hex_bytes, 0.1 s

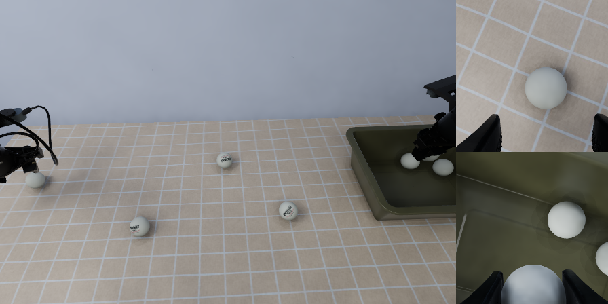R 407 422 411, -1 96 26, 94 -8 34, 39. L -459 449 391, -21 87 44, 90 0 43, 56. Camera 537, -1 71 70, 100 2 0

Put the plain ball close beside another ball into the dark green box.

7E483384C7FC7EB815A9C8008008008008008006DF
